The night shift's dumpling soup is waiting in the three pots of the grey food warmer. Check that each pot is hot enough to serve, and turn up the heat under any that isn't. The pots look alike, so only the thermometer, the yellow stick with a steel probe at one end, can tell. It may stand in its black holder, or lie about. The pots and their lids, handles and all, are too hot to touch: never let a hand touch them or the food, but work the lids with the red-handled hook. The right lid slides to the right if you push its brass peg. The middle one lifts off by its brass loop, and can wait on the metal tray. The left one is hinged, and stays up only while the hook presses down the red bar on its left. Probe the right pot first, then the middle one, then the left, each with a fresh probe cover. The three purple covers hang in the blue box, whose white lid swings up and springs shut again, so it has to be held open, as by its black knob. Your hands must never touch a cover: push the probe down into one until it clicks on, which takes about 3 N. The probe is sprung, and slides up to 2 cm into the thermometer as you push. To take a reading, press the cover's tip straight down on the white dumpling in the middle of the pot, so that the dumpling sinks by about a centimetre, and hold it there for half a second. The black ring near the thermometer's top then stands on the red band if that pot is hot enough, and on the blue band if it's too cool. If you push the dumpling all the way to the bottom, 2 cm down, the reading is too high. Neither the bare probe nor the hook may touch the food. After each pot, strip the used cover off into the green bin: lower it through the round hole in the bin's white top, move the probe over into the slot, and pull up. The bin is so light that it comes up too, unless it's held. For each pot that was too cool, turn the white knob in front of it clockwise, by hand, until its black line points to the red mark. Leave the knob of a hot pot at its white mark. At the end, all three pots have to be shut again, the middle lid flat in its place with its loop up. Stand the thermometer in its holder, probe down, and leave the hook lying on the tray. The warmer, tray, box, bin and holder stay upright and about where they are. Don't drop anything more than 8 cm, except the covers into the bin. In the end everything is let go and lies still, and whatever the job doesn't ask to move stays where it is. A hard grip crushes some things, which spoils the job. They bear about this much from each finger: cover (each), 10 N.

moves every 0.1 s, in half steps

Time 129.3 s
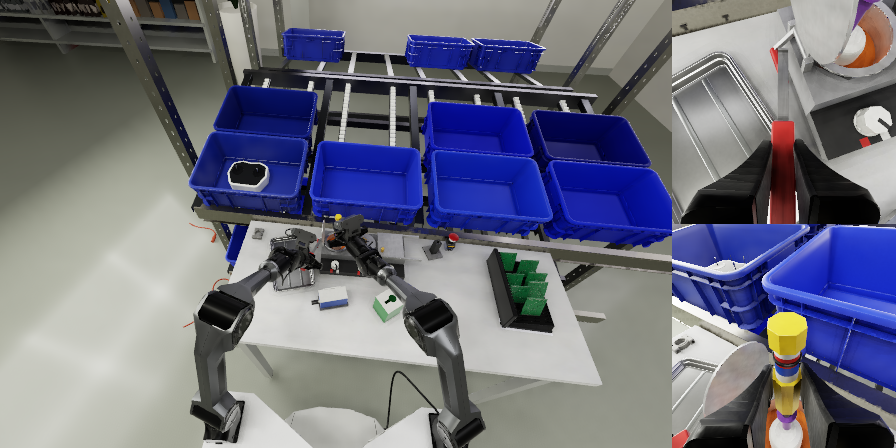C552 R510700408456533584589501546020 L486725388521584550592501460018

R500516500
R500514500
R498506500
R498498502
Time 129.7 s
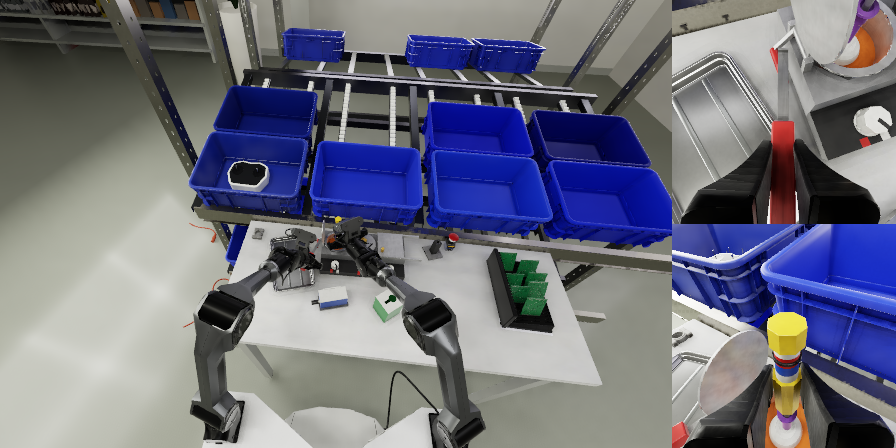C552 R510703408457535583589501546020 L486725388521584550592501460018

R498494502
R498494502
R498494502
R498494502
R500494502
R500494502
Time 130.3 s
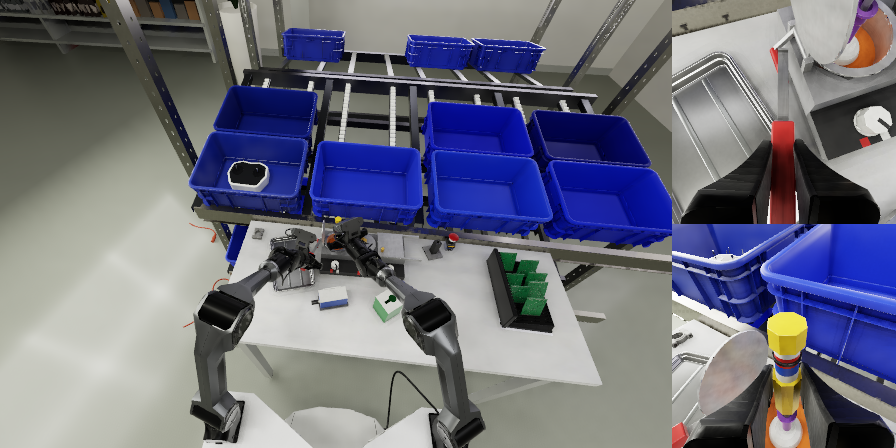C552 R510703408457534583589501546020 L486725388521584550592501460018

R500494502
R500496500
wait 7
R500494500
R500492500
R498470500
R498448500498500498490
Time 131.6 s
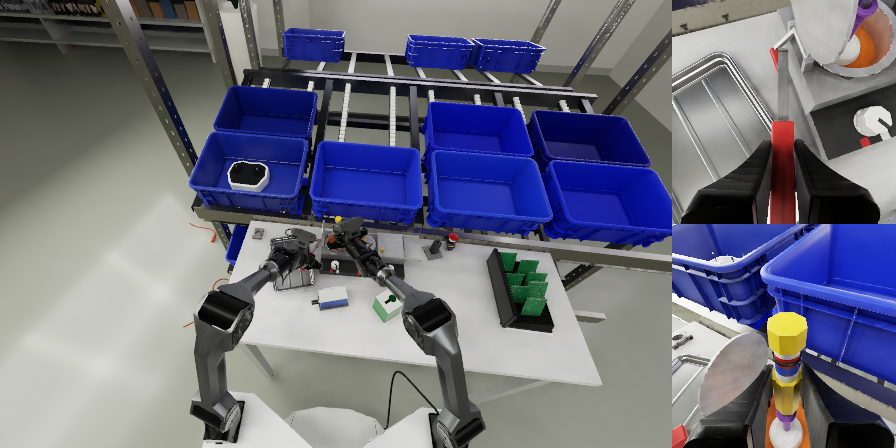C552 R510702408457534583589501546020 L486725388521584550592501460018

R500420500
R500400500
R500414498
R507414489
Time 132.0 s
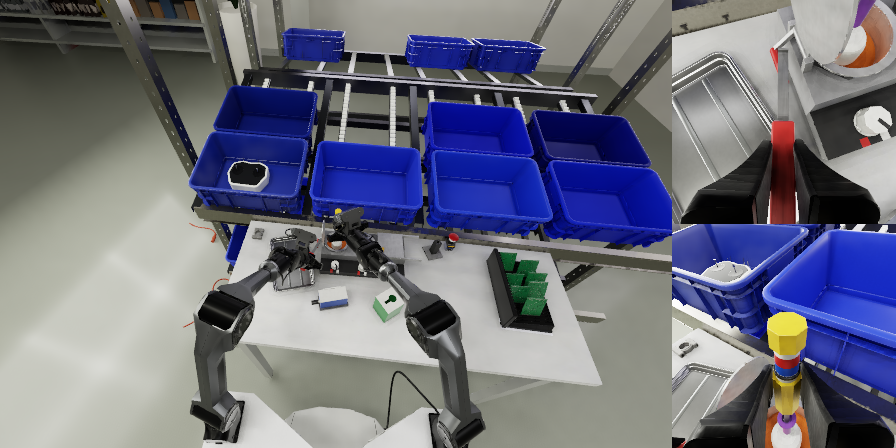C552 R510694409457537582589501545020 L486725388521584550592501460018

R513402481
R525414462506500502490
R534430449508500501490
R544456441506502502490
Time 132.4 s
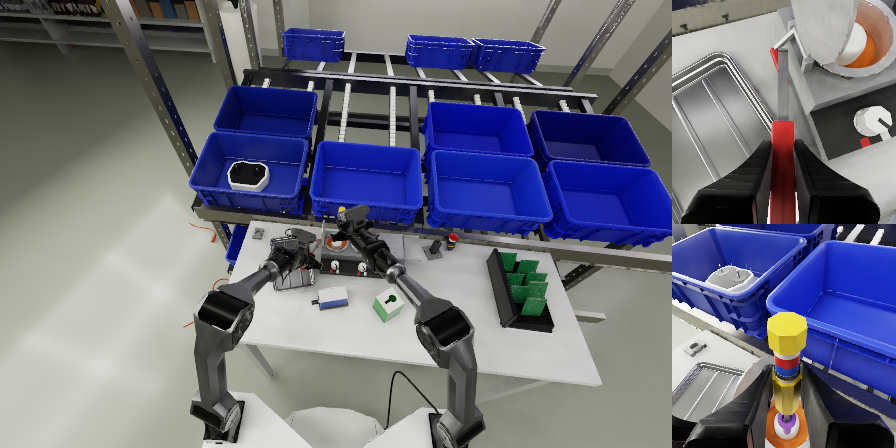C552 R512686403457538582589502545020 L486725388521584550592501460018

R548472440506502502490
R550474442508502501490
R552474444508504501490
R552472446510504501490 L496492500
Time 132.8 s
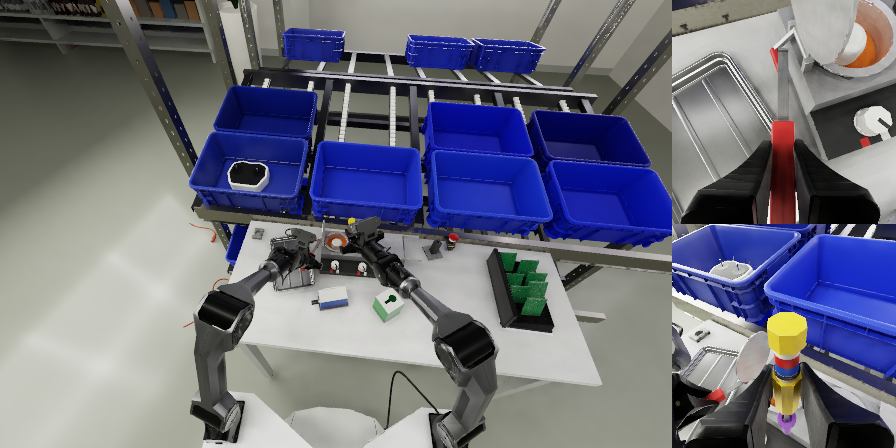C552 R521685390459539582590502544020 L486725388521584550592501460018

R552476446510504501490 L492482501500498500490
R552480448508504501490 L488466499
R552484448506504502490 L486454501500496498490
R552488448506506500490 L492444503
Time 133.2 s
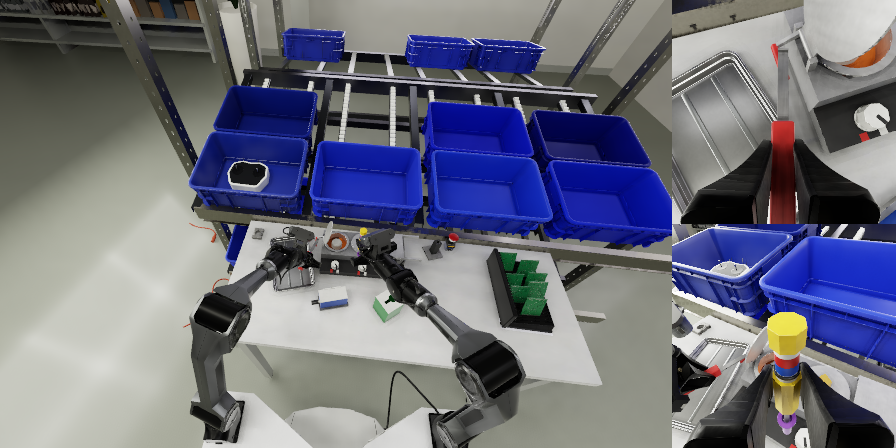C552 R528684381460538584590502543020 L484722387520585549592501461018

R552490448506504500490 L498440504
R550494450506504498490 L510444501502502498490
R552496450504506500490 L516446499
R550498450504506498490 L513446485502504498490
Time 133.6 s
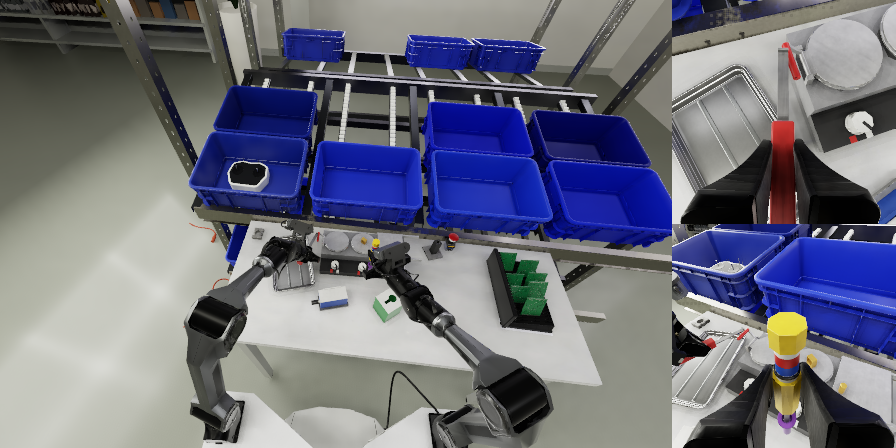C552 R536682370462536585591502540020 L484714388519585550592501462018

R550500450504506498490 L506444471
R551502452502506498490 L519452458504508498490
R551506452502508498490 L532466449504514498490
R549508452500508498490 L550486442502518498490
